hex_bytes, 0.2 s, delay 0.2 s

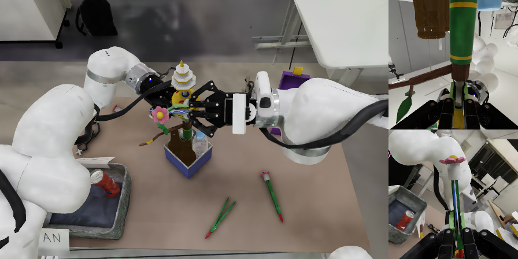R -36 525 369, -100 5 3, -1 -70 71, 9. L -23 668 449, 72 -1 -70, 70 -1 72, 12. Camera 952, 0 86 51, 100 0 0

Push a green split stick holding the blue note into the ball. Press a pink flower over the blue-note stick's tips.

7CD8097F8800800800FFF800800800800800800FF0
